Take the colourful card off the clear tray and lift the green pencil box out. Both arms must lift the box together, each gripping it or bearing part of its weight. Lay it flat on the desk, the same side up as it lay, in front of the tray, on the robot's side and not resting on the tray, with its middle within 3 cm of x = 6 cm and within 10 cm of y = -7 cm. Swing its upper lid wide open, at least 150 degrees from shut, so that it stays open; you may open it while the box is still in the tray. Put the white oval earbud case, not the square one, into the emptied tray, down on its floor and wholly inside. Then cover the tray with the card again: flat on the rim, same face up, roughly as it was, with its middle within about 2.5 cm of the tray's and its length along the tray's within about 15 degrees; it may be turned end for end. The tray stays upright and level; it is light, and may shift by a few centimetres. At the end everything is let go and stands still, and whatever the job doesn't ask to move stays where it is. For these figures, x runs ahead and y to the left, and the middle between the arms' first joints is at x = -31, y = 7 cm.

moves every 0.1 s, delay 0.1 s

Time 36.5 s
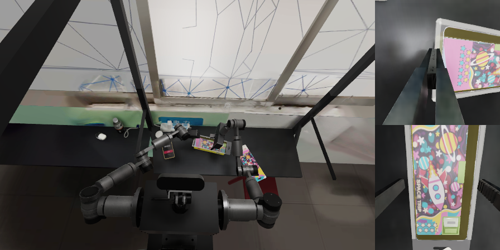C559 R552824404480598507521497598091e585777338 L519830416535591524594468485000e444752346

R498501500
R497502500
R497502500
R498502500
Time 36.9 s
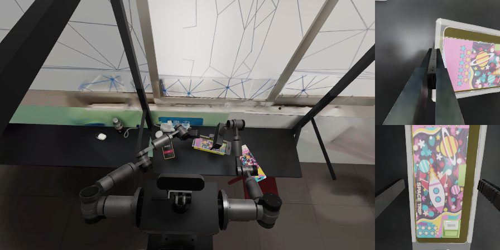C559 R551825404480598508520497598091e584777338 L519830416535591524594468485000e444752346

R498502500
R497502500
R497502500
R497502500
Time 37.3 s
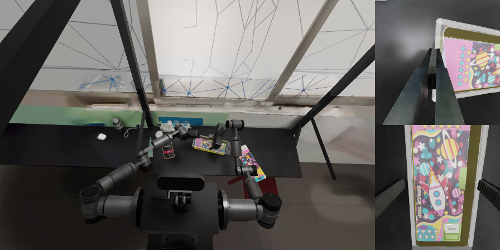C559 R550826404480598508520497598091e584777337 L519830416535591524594468485000e444752346

R497502500
R497502500
R498502500
hold
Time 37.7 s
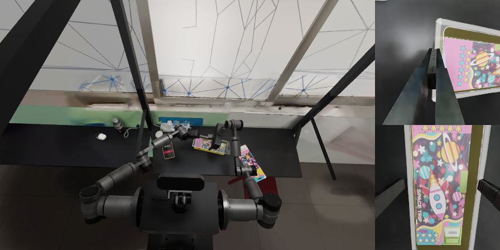C559 R549826404480598508520497598091e583777337 L519830416535591524594468485000e444752346

Re495501498
Re495501498
hold
hold
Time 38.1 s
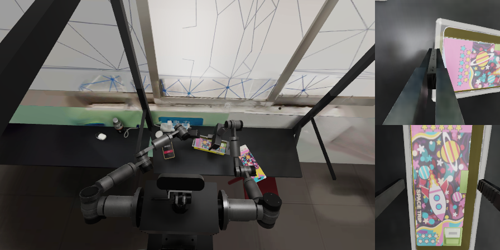C559 R549827404480598508521497598091e582777337 L519830416535591524594468485000e444752346

hold
hold
R500503499
R498505498500501500500
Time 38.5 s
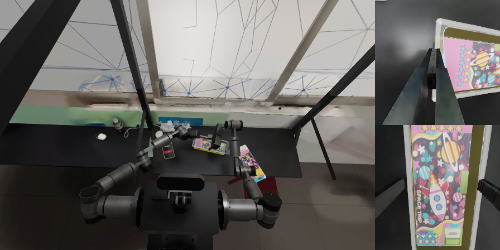C559 R549827404480598507521497598091e582777337 L519830416535591524594468485000e444752346

R499509498
R500512499
R500510500
R500508500
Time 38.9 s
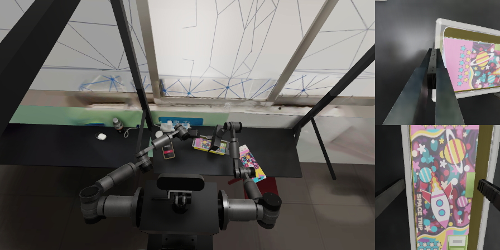C559 R548831404480598508522497598091e581779335 L519830416535591524594468485000e444752346

R500508500
R501508500
R501504500500500500495
R500501500500500500495
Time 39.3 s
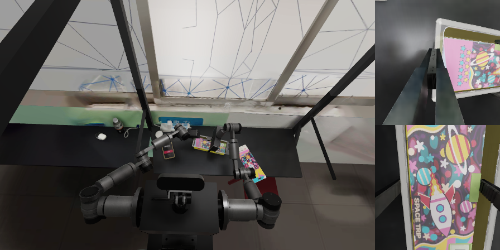C559 R548834404480598508522497598090e581780334 L519830416535591524594468485000e444752346

R500500501500500500494
R500500500500500500494
R500500500500500500494
R500500500500500500495
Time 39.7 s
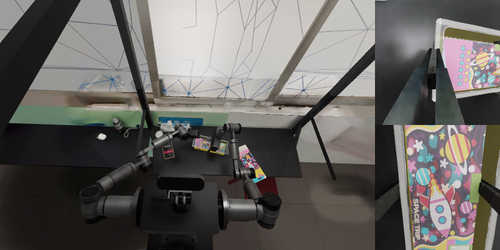C559 R548834404480598508522497598086e581780334 L519830416535591524594468485000e444752346

R500500500500500500495
R500498501507500498507
R500495502514500497500
R500494500517500496500
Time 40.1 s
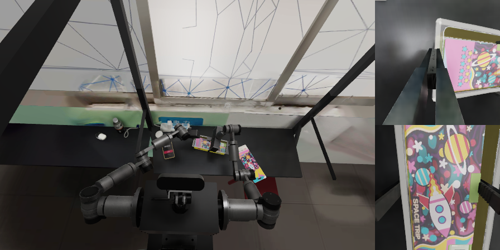C559 R548833404482597515521489597084e582783331 L519830416535591524594468485000e444752346

R500493499518500496500
R500494499518500497500
R500496498518500496500
R500496496518500496507
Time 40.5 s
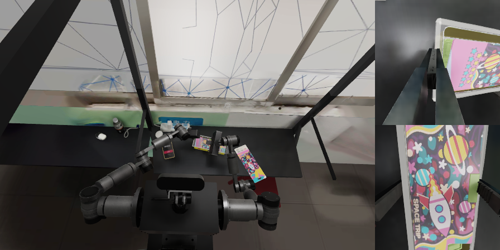C559 R548830404487590541520462590084e583793317 L519830416535591524594468485000e444752346

R499495495518500496500
R500496496515500497500
R500496497513500498500
R500497497511500498500
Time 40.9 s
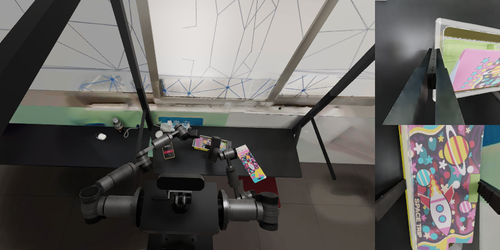C559 R548827403492578563517439578085e586800303 L519830416535591524594468485000e444752346

R500498496510500498500
R500499498506500498500
hold
hold
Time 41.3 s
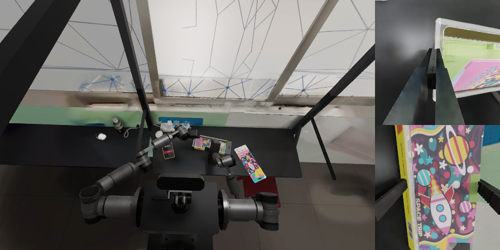C559 R548826403494570572516430570085e589803295 L519830416535591524594468485000e444751346

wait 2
R499498496500500500509
R498495492
R497494489500500500514
R497494488
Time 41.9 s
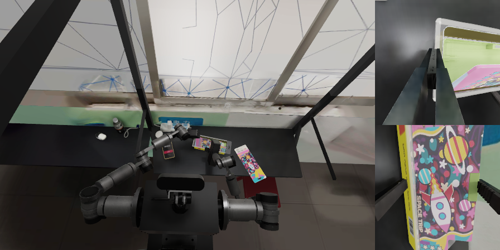C559 R548825401494569572515429569087e588803294 L519830416535591524594468485000e444751346

R498495489500500501496
R497496488498500501495
R497496487
R497497487497500500500
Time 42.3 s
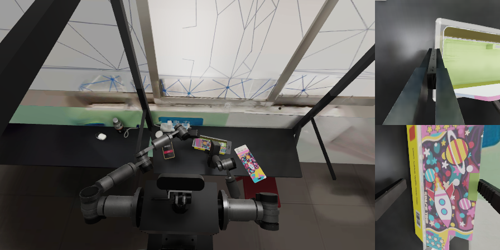C559 R547822396494570572515430570087e587803292 L519830416535591524594468485000e444752346

R498498489497500501500
R497498488495500501500
R497499486492500501500
R497498486492500502500
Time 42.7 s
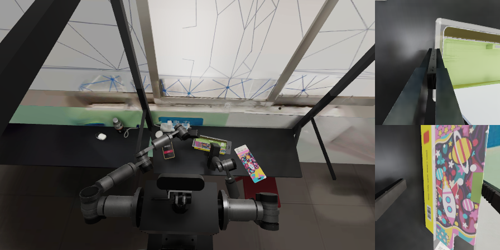C559 R545822390493575566516436575087e585803292 L519830416535591524594468485000e444752346

R497497487493500502500
R498498492496500501500
R497500492495500501500
R497501488491500502500
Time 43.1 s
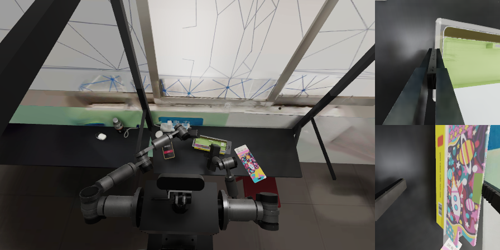C559 R544821385492581559517443580087e582802295 L519830416535591524594468485000e444752346

R496500486490500502500
R497499488492500502500
R497501489492500502500
R497502487490500502500
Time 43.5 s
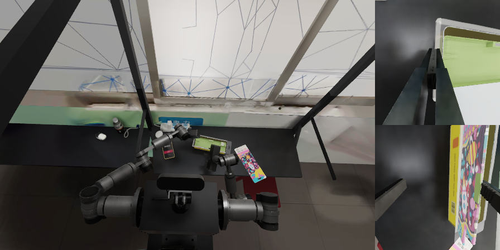C559 R543822380489587547519455587087e578800299 L519830416535591524594468485000e444752346

R496502486489500503500
R497501491493500502500
R497503492492500502500
R497507489488500503500
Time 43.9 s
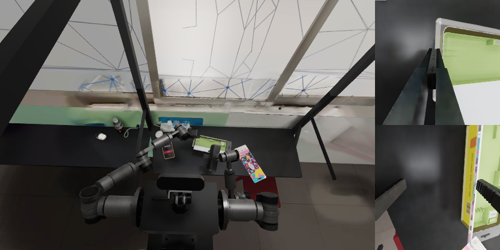C559 R542823375486593535521469593087e575798303 L519830416535591524594468485000e444752346

R498506490489500502500
R500496497494500501484
R502489503498500501484
R502487505499500500492
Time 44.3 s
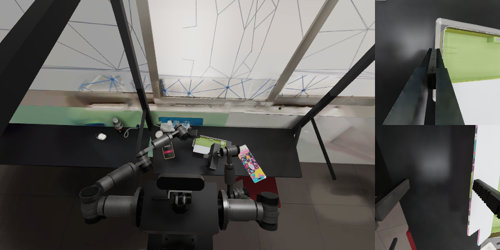C559 R542824372484596522522481596076e573796308 L519830416535591524594468485000e444752346

R503487505
R503487505499500501500
R503487505
R502487505498500500500
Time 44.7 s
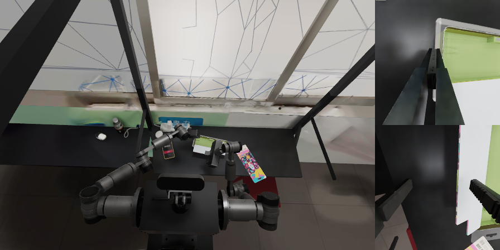C559 R543818374483596521522483596072e573793314 L519830416535591524594468485000e444752346

R501491504
R503495507499500500486
R506496510498500501486
R507495511498500501494
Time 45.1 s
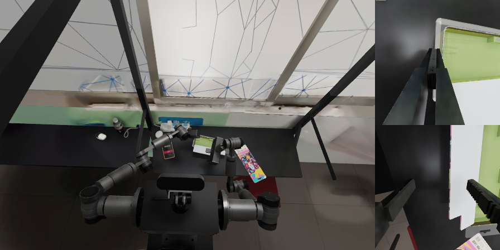C559 R544815377483597518522486597062e573790319 L519830416535591524594468485000e444752346

R507496511
R507496511498500500500
R507495511
R506496510498500500500
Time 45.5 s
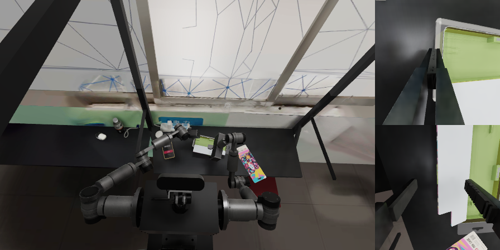C559 R547813381482597515522489597059e575787324 L519830416535591524594468485000e444752346

R506499510498500501487
R506500511498500501487
R507500512498500500494
R507500512498500500500
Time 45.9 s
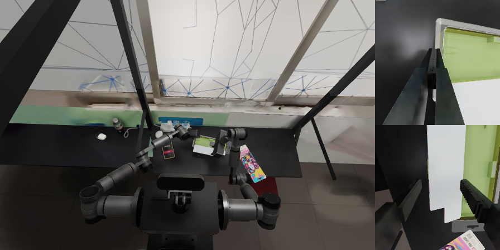C559 R550813385482598511522493597048e576784328 L519830416535591524594468485000e444752346

R507500512498500501500
R507500512
R507500512498500500500
R507501512497500500500
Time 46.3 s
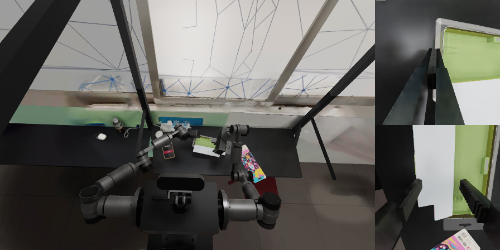C559 R553813390481598508521496598047e579781332 L519830416535591524594468485000e444752346

R507502512498500501495
R507504510499500501495
R506504509
R505503508
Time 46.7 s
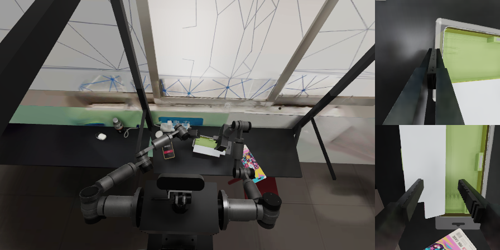C559 R556814395480598506521499598043e581778336 L519830416535591524594468485000e444752346

R505503508
R505503507499500500500
R504503506
R503502505
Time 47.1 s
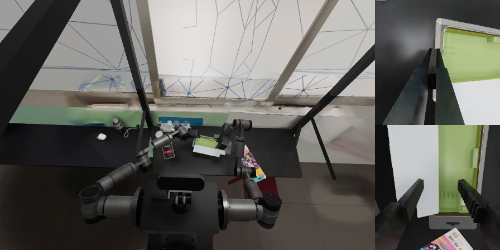C559 R558816398480598505521500598043e582777337 L519830416535591524594468485000e444752346

R503503504
R502503504
R502503503
R502503503
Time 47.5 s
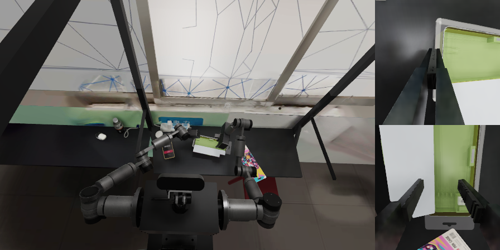C559 R559817400480598505521500598043e583776338 L519830416535591524594468485000e444752346

R502503503
R501503502
R501502502
R502502502
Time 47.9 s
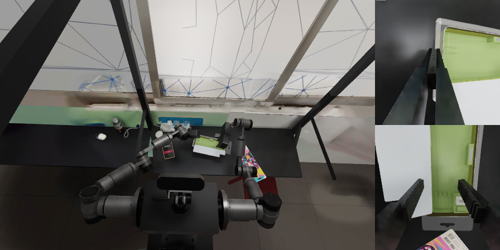C559 R560818401480598505521500598043e584776338 L519830416535591524594468485000e444752346

R502502502
R501502502
R501503502
R502503502
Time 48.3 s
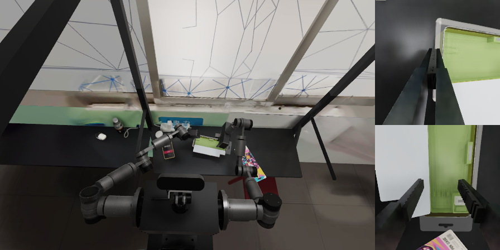C559 R561819402480598505521500598043e584776338 L519830416535591524594468485000e444752346

R501502502
R501502502
R501502502
R502502502
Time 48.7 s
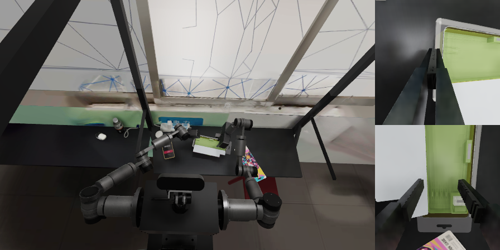C559 R561820402480598505521500598043e584776338 L519830416535591524594468485000e444752346

hold
hold
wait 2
R500511506499499500500 L501487500500500500514
R501521513499498500500 L501475499500500500507
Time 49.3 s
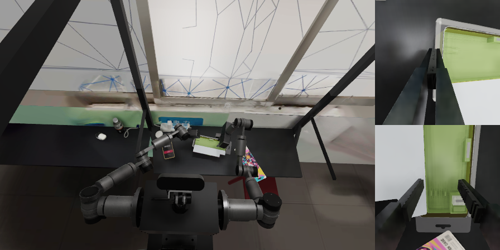C559 R561822403480598504521500598043e585776338 L518829415534591523594469485002e443752346

R502523509 L503482499508499504500
R501524502 L507490500515499506500
R500519500501500500507 L508500499519499508509
R500514500500500500507 L509505499523499510509e515532474
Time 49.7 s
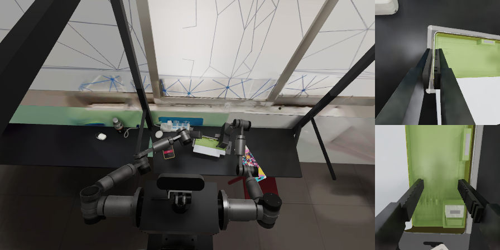C559 R562831406480598504520500598045e585776338 L520823415528589537596477483006e442757344

R500508500500500500527 L511505497524499511508e521531468
R500504500500500500524 L511507496523498511505
R500502500500500500515 L509503496513500505500
R500500500500500500515 L505498499504501501500e503504494
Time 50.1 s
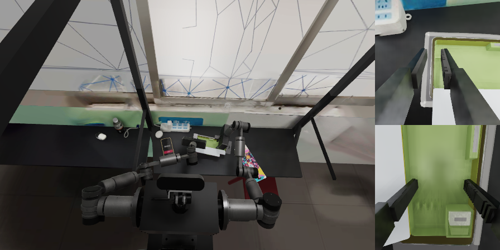C559 R562834406480598504520500598058e585777337 L523826414514575564598498482017e448767335

R500500500500500500515
R500500500500500500515
R500500500500500500515
R500500500500500500515
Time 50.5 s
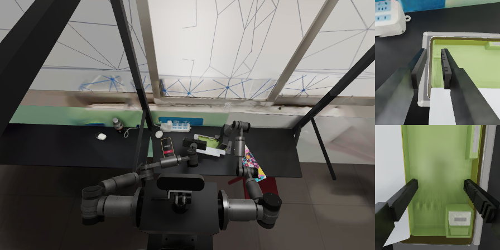C559 R562834406480598504520500598058e585777337 L523826415513574566598499482017e449767333

R500500500500500500515 L503501500
R500500500500500500515 L506503500
R500500500500500500515 L507504500
R500500500500500500515 L506503500e511503488
R500500500500500500515 L506502500e511504486
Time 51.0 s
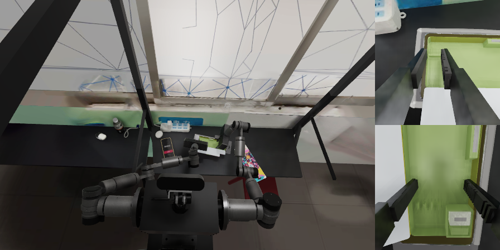C559 R562834406480598504520500598058e585777337 L525827415513574566598499481017e452766332

R500500500500500500515e500500500 L505501499e504500496
R500500500500500500515 L502502499
R500500500500500500515 L501504500
R500500500500500500515 L501504500
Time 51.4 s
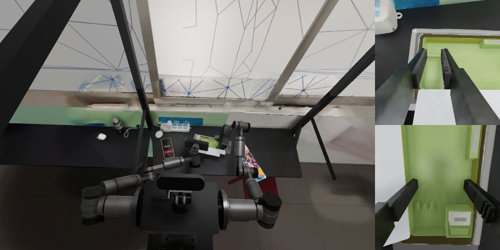C559 R562834406480598504520500598058e585777337 L527828414513574566598499481017e454767329

R500500500500500500515 L500503500
R500500500500500500515 L500503500
R500500500500500500515 L500503500
R500500500500500500515 L499501500
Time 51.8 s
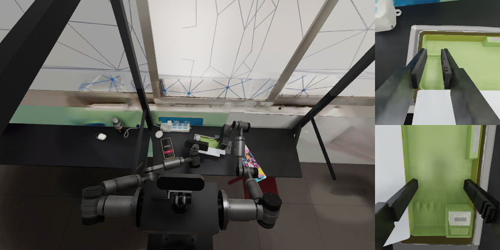C559 R562834406480598504520500598058e585777337 L527830414513574566598499481017e454767329

R500500500500500500515 L498500500
R500500500500500500515 L497501500
R500500500500500500515 L497501501
R500500500500500500515 L498501501
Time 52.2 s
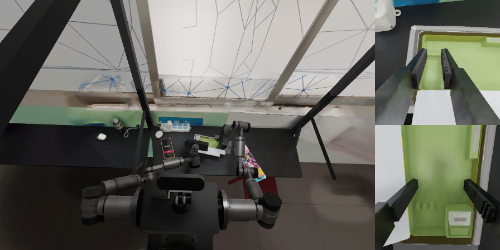C559 R562834406480598504520500598058e585777337 L527829415514574566598498481017e454767329

R500500500500500500515 L498500500e501507493
R500500500500500500515 Le501507493
R500500500500500500515 L499500499
R500500500500500500515 L498500500
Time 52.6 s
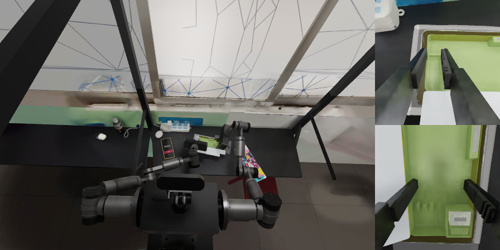C559 R562834406480598504520500598058e585777337 L525830415514574566598499481017e454769328

R500500500500500500515 L498501501
R500500500500500500515 L498501501
R500500500500500500515 L498500500
R500500500500500500515 L498500500e500506494
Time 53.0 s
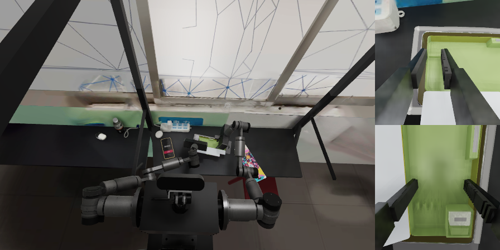C559 R562834406480598504520500598058e585777337 L525829415514574566598498481017e453770328

R500500500500500500515 L498500500e501506493
R500500500500500500515
R500500500500500500515
R500500500500500500515
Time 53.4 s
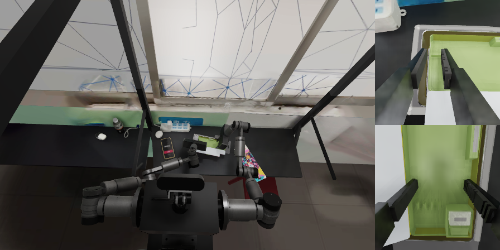C559 R562834406479598504520500598058e585777337 L524830415514574566598498481017e453771326

R500500500500500500515
R500500500500500500515 L500502500
R500500500500500500515 L499504500
R500500500500500500515 L500504500
R500500500500500500515 L500504500
R500500500500500500515 L501502500
R500500500500500500515 L501502500
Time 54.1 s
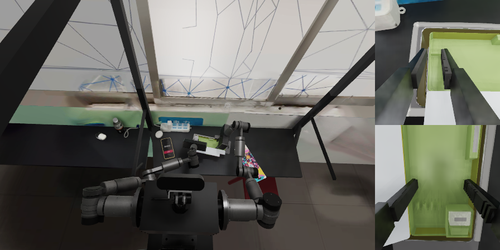C559 R562834406479598504520500598058e585777337 L524831415514574566598499481017e453771326

R500500500500500500515 L500502500
R500500500500500500515 L500502500
R500500500500500500515 L500502500
R500500500500500500515 L501502500
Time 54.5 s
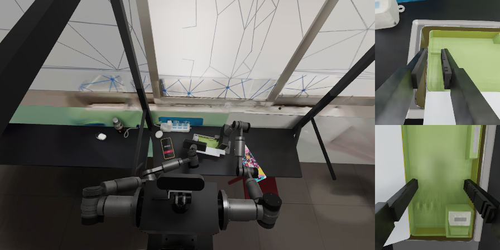C559 R562834406479598504520500598058e585777337 L524832415514574566598498481017e453771326

R500500500500500500515 L501502500
R500500500500500500515 L501502500
R500500500500500500515 L499501500500501500491
R500500500500500500515 L498500501500501500491
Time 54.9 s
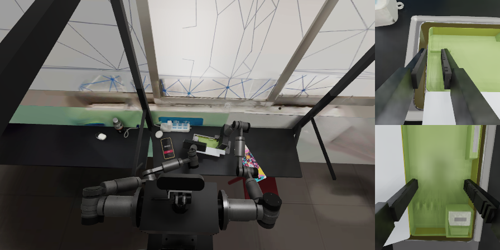C559 R562834406479598504520500598058e585777337 L524833415514574566598499481015e453771326

R500500500500500500515 L498499501
R500500500500500500515
R500500500500500500515 L499500500500500500491
R500500500500500500515 L499500500500500500491
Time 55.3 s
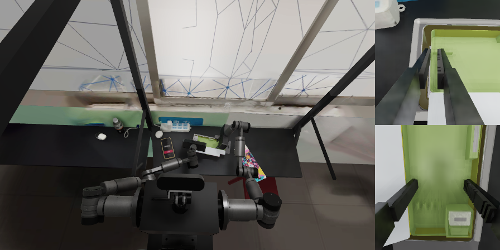C559 R562834406479598504520500598058e585777337 L523833416514574566598499480005e453772326

R500500500500500500515 Le502503495
R500500500500500500515 Le503502495
R500500500500500500515
R500500500500500500515
